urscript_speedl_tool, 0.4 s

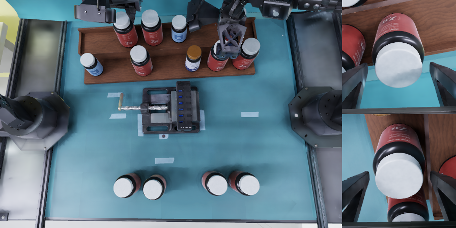R 141 547 335, 1 100 -1, 9 1 100, 65. L -163 505 405, -1 100 -1, -99 0 14, 66. Camera 676, -3 97 22, 100 3 0

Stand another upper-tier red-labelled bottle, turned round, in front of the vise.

speedl(in_tool([0.000, 0.001, 0.000, 0.00, 0.00, -0.03]), a=5) # right
rq_move(130) # right
speedl(in_tool([0.000, 0.001, 0.002, 0.00, 0.00, 0.00]), a=5) # left
rq_move(130) # left
